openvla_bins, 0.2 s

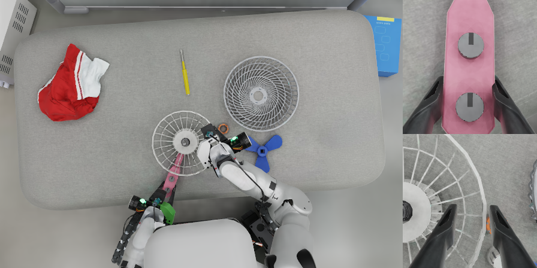R 24 -9 1053, -27 -60 75, 89 -46 -6, 25. L -97 157 1160, 31 -69 65, 94 34 -8, 33. Camera 1167, 1 -5 -100

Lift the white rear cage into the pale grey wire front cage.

128 128 128 128 128 128 146 107 118 128 129 127 170 158
